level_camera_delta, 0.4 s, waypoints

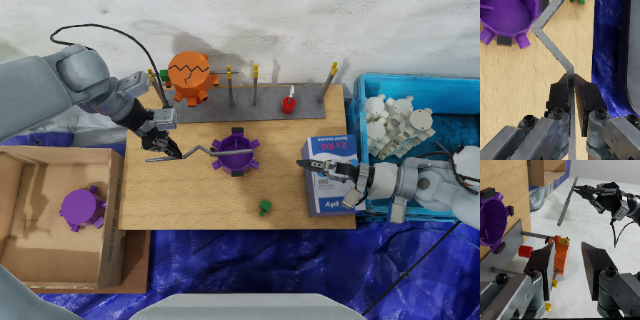R 133 766 217, -95 17 25, -20 -98 -10, 26. L -163 792 248, 47 84 -28, 6 -34 -94, 7. Camera 1184, -2 96 28, 100 2 0

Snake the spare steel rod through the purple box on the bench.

R466498535568471498501 L526463519491503499493
